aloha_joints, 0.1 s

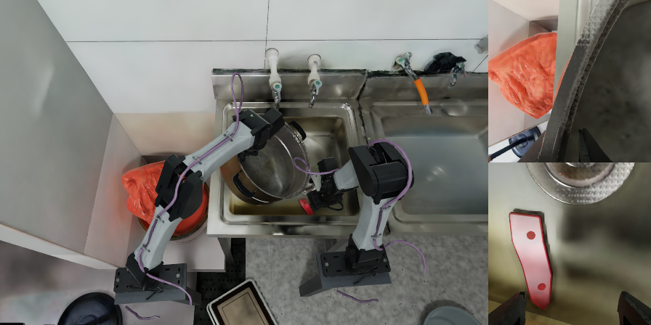R joints 7 113 31 0 -2 -7, 244 -273 65, 13 5 -99, 25 -97 -2, 57. L joints -48 133 122 -78 -33 -43, 376 34 292, 42 35 -84, 1 -92 -38, 15. Camera -127 23 1137, 46 -2 -89, -7 -100 -1
[-0.829, 2.315, 2.136, -1.363, -0.574, -0.743, 0.16, 0.128, 1.972, 0.534, -0.002, -0.036, -0.123, 0.63]

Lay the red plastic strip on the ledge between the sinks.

[-0.834, 2.313, 2.140, -1.445, -0.659, -0.727, 0.00, 0.182, 2.110, 0.558, 0.132, -0.014, -0.072, 0.62]
